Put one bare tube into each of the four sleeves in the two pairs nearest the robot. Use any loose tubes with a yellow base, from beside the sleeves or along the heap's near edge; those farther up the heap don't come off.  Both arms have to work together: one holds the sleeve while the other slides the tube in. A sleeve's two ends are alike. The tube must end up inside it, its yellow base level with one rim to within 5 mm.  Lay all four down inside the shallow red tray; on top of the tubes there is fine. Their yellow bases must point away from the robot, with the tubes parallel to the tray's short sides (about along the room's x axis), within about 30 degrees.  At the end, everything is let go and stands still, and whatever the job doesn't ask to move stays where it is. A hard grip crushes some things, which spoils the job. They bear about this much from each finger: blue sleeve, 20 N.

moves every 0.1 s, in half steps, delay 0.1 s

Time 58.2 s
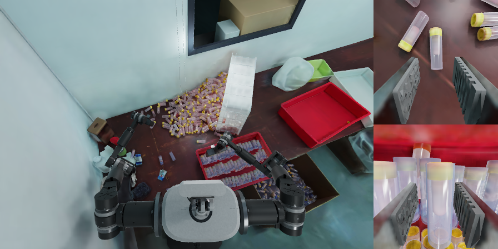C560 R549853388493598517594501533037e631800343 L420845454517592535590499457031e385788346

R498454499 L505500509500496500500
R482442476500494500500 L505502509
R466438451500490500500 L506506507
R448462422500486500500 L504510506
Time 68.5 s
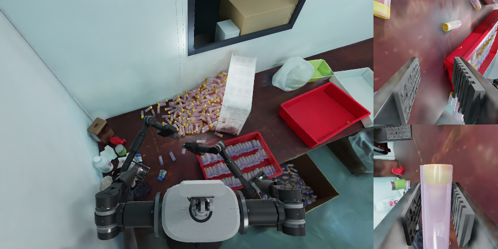C560 R495836393429564529565576490026e608818319 L479834418568573494573432498030e407799341

R636496507499472460500 L456512550492444523500
R638496508502472459500e568458558 L459512549492444523500
R633496508505472461500e562458547 L459510549492446523500
R633496505505474462500 L461510550492446523500
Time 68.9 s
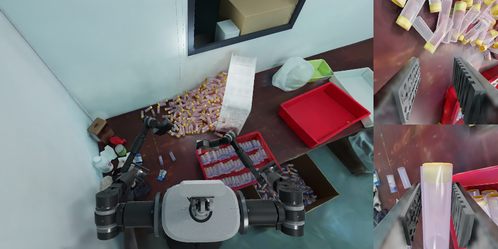C560 R524836393447583514585553507026e624810333 L468838430551585515576447537030e407801340

R633496503507474461500 L461510550490446522500
R635496504510474460500 L461508550492446523500
R617526505513478459500 L463506551492446523500
R600554503513482458500 L464508549492446523500
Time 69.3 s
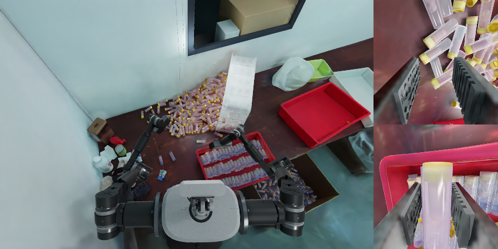C560 R551836393471595511593526527026e637801340 L458841440526593526560463571030e413798343

R555574500510492465500 L467504546492452521500
R516582499508500473500 L471504542491458518500
R498562495504500486500 L479502530494470513500
R494540493 L490496522498482508500e504460529
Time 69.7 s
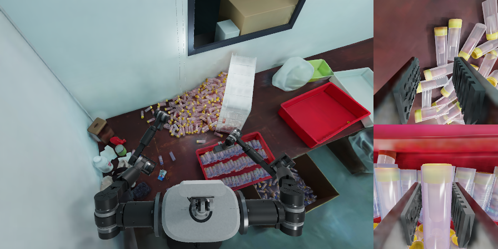C560 R562851393493598518594501533026e640800340 L450843449503597525536476590030e420789350

R498520495 L495496511498490504500e494476517
R501506498 L497496505
hold
hold
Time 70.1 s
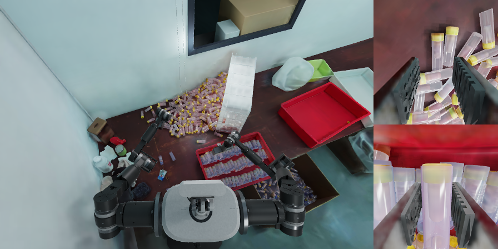C560 R562854393493598518594500533026e640801339 L450843451499597524530478593030e421784353

hold
hold
R500500500498500499514 L499500497
R501502498498500499514 L499502497502502501500
R498474499500500500505 L499504497
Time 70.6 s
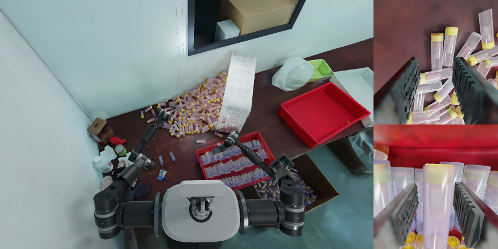C560 R562855393494598517594500533036e639801339 L450842451499597524531477592030e421784353

R500446500 L498506495
R474434481 L498506495e479502501
R446432459498498504500 L497508496e477500502
R414458433497496507500 L491510500
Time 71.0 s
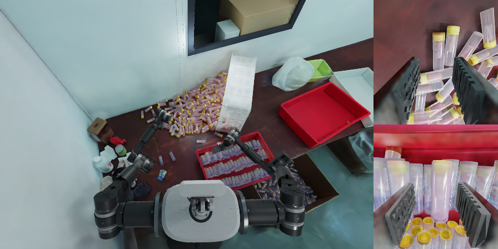C560 R559845390494598517594500533039e637800342 L450843450499597524531477592030e419785353

R403488421497498507500 L497510501
R394500410497496507500 L501510503
R392500409496494509500 L499510502
R391498407494494508500 L499510502e488496503
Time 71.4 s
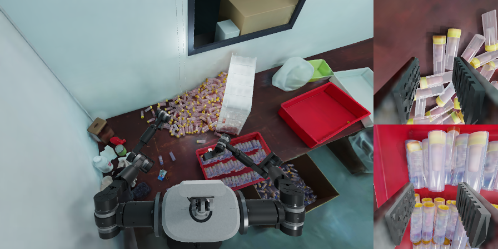C560 R539841373489598514594506534039e623803341 L449845451499597525531477592030e418785353

R395500408495496506500 L501512503e487496505
R393500408495496506500 L496512505
R396502407494496508500 L498510504
R394504406494496508500 L499508502
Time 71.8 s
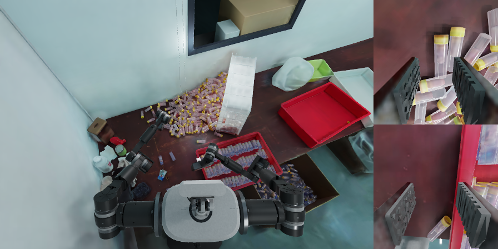C560 R518841355483598511592512536039e606807335 L449848451499597524531477592030e417785354

R396504407493496506500 L502508501
R392504405495496506500 L501508503
R394502406494496508500 L499508502
R397502405494496508500 L500506500e488496503
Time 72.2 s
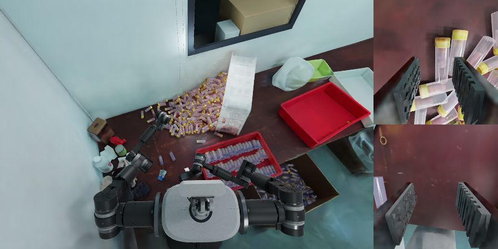C560 R496842336478597507591518537039e589810326 L448850451499597524531477592030e417784354

R397502405495496506500 L502506501e487494505
R405516415496496505500 L498504504
R413528430496496505500 L496504503
R448536460
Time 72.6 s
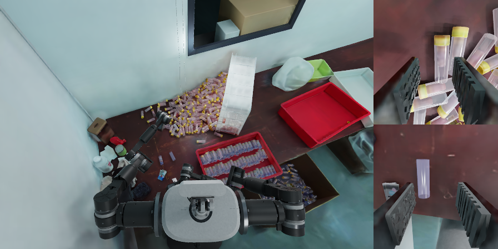C560 R476845319473596504589523539039e575809317 L449851451499597524531477592030e416783354

R480544486 L500502500
R495528497
R501508498
hold
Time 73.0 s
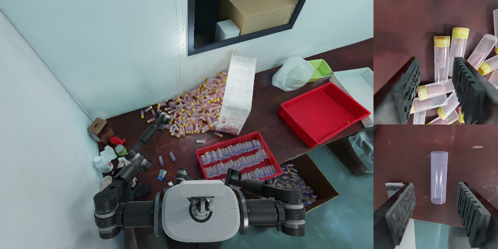C560 R470851315472596503589525539039e571810313 L449852451499597524531477592030e416783354

hold
R497522507498502499500 L500514504
R491542515497504501500 L499528506
R490546513 L499534506
R493546506 L501536507
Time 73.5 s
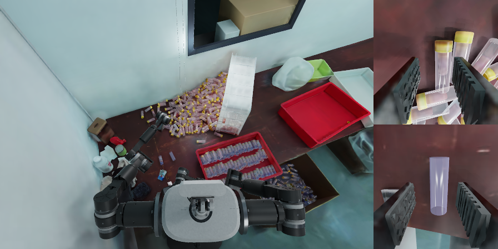C560 R468856317471596503589526538039e572810313 L448856453499597525531477592030e417783355

R493538501 L502528505
R494530499 L502520505
R498516499500500500495 L498516499
R500508500500500500495 L497514492
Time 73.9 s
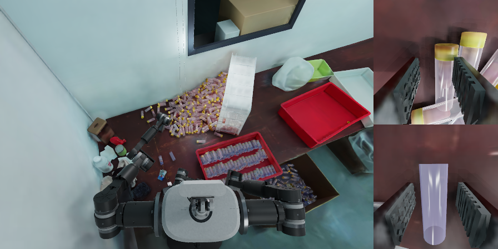C560 R467864318472596503589525537038e572811311 L448861454499597524531477592030e419781356

R502506501501500498492 L499514497
R501502498501500498492 L501516503e495492506
R501500498500500500492 L500510500500500500495e491492505
R500500500500500500492 L494504499502500501495
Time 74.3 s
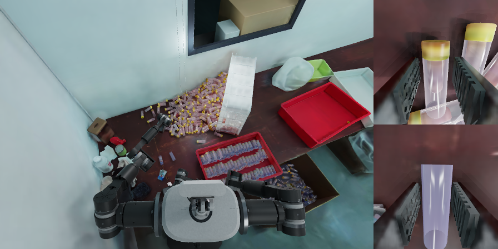C560 R467865318472596503589525537028e572811311 L449864454500597525531477592029e419781356

R500502500500500500493e501494512 L498504499500500500492
R500502500498500499494e500494513 L500504500500500500492
R503500504500500500495 L500500500500500500493
R501500503500500500506 L500500500500500500495
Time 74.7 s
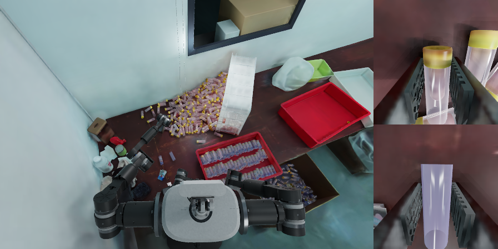C560 R467865318472596503589525537026e572810312 L448864454499597525531476592021e418781356

L500500500500500500495
L500500500500500500506
R500478500 L503474499
R500454500 L504450495
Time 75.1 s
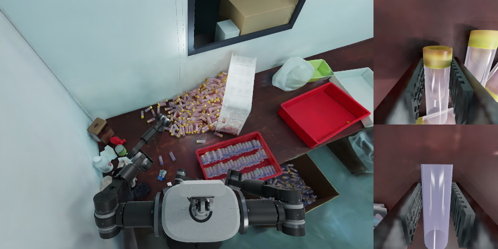C560 R467864318472596503590524537026e572810313 L449864454499597525531476592021e417781356

R500426509501502503500 L519422487504514495500
R500406518501504507500 L529404476508526493500
R506424558500510520500 L541430469516546485500
R515448595497518530500 L552462460521562479500
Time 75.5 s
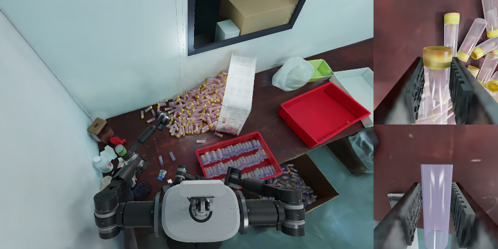C560 R467848321468595503589529535026e573809316 L454846450508595529544471585021e410785353

R527472612496524531500 L549478452520564481500
R530484620497524534500 L547480452520564481500
R532490619497524534500 L546478453520564481500
R533490617495524533500 L546478453520564481500e468520474
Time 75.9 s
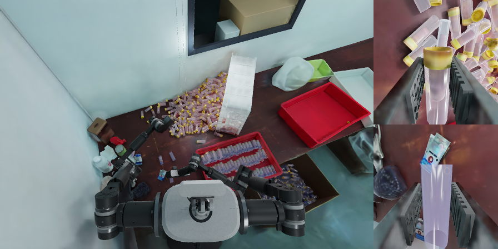C560 R470841344446584508583552520026e587813320 L467840440538587532573451548021e397794345

R533492617495524533500 L546478453518562480500e482512483
R532490619495524533500 L551476453518562480500
R532492615495524533500 L549474457520564481500
R531488617495524533500 L549474457520564481500
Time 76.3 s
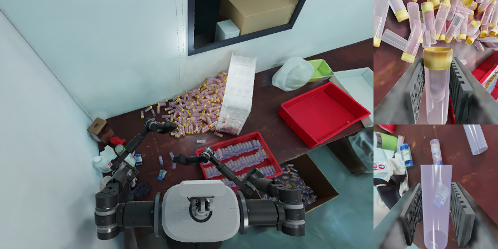C560 R475836369427566517568574505026e600817319 L479835429564575518576436499021e392795342

R528492604495520529500 L548474459517558482500
R526492594497520525500 L543476461515554483500
R519496567498514519500e500506487 L525486461509532491500
R512498545498508513500e494506488 L507496461504510497500e497524479
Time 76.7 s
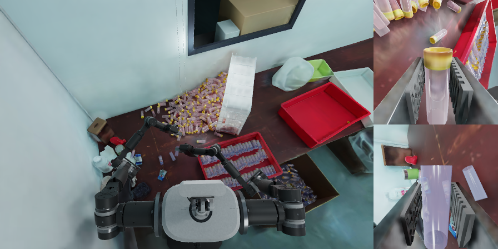C560 R480833390417549527550586495026e605819317 L488830420576565497559430461021e394793345

R503500521497506507500 L499500475e498522481
R502500505 L500502491
hold
hold
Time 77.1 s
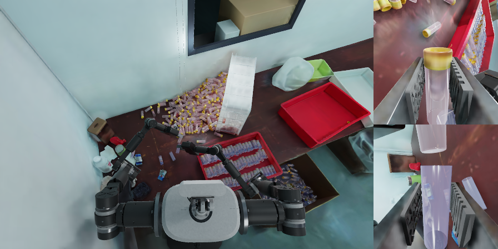C560 R482834394416546529546588492026e604820316 L489831415576565495557429458021e394795343

hold
L506498496498500499504
L511500490
L508500488
L501500489
L498500490500498500500
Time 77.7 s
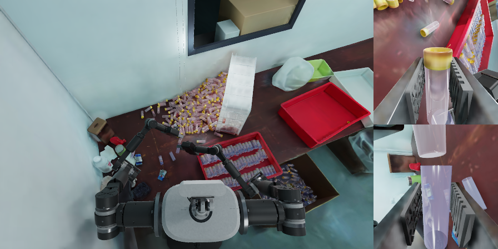C560 R482834394416546529546588492026e604820316 L490830414576564495557429459021e394796342

L498502490498496499500
L496504489491492500500
L494506490483486503500
L492508489480482504500
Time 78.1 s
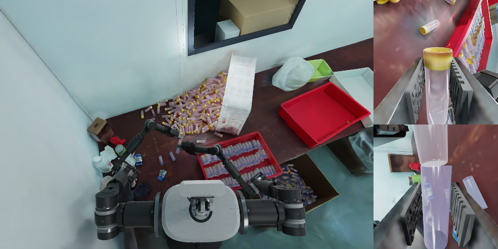C560 R481833394416546529546589492026e604820316 L489830412576564496559428465021e393797341

L490510489479480503500
L488510483480482504500
L489510477483486503500
L491506476491494500500
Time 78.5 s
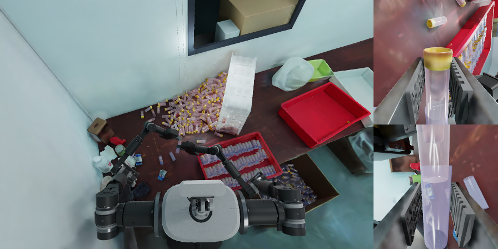C560 R481833394416546529546589492026e604820316 L487832410575566497565425485020e391799338

L494504480
L496502489
L498502495
hold
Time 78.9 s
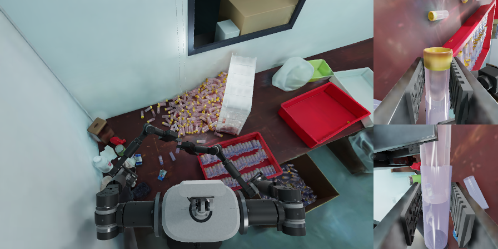C560 R481833394416546529546589492026e604820316 L486832406575566496565425488020e389801336

hold
hold
hold
L500500500500500500514
L500500500500498500511
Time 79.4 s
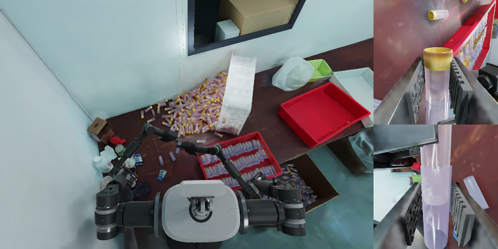C560 R481833394416546529546589492026e604820316 L486832406575566496565425488024e389801336

L508502521499502502500
L513504542499506502500
L516500550499506502500
L516498545497506501500
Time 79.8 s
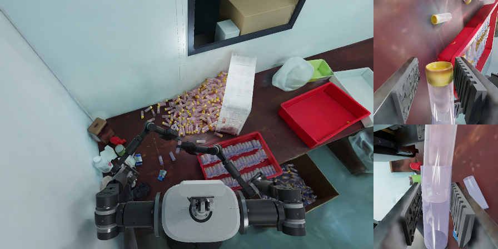C560 R481833394416546529546589492026e604820316 L487835411574567494566426487031e392798340

L510496529497502501477
L507494514500500500477
L498498486502500501492
L494500466
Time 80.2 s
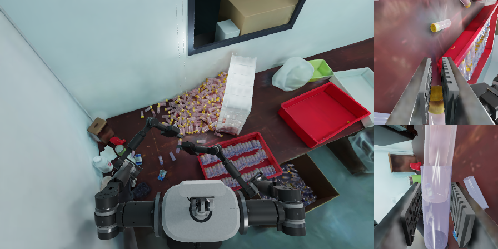C560 R481833394416546529546589492026e604820316 L489834415574567492566426486009e396794344

L491500449
L486500440
L487504452
L492504465e490524471
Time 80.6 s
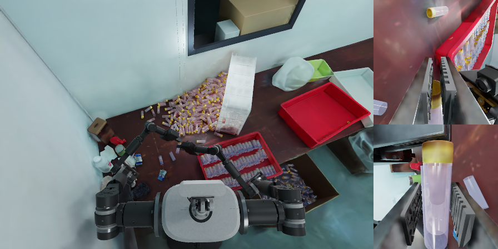C560 R481833394416546529546589492026e604820316 L487833405574567492566426486007e391799339

L494502484e500516482
hold
hold
hold
